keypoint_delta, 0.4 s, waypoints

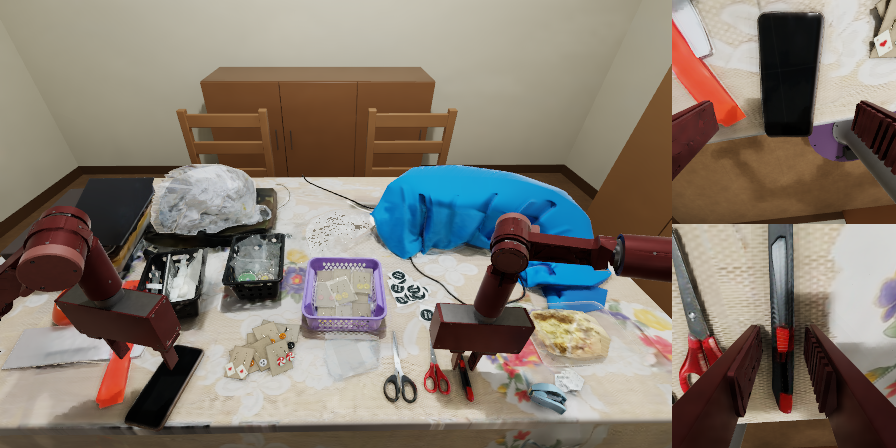R 266 632 358, 0 100 0, 100 0 -7, 27. L -344 543 321, -1 100 0, 98 0 -19, 92. Base. Camera 651, 0 60 80, 100 0 0

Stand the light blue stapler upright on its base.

R498485499497501499506500499 L500500500500500500500500500
